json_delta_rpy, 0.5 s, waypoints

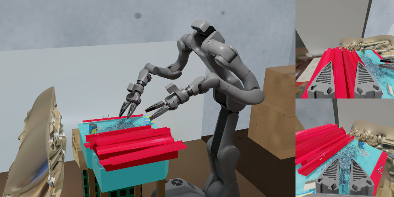R 496 -87 78, 61 49 -62, 63 -78 0, 48. L 432 204 196, 88 -12 -46, -14 -99 -1, 99. Camera 992 1679 865, -33 -88 -34, -94 35 0

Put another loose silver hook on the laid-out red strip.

{"right": {"position": {"x": -7.6, "y": 10.7, "z": -2.6}, "rotation": {"roll": -0.1, "pitch": 0.4, "yaw": 3.6}, "grip": 0.42}, "left": {"position": {"x": 0.0, "y": 0.1, "z": 0.2}, "rotation": {"roll": 0.1, "pitch": 0.0, "yaw": 0.1}, "grip": 0.83}}
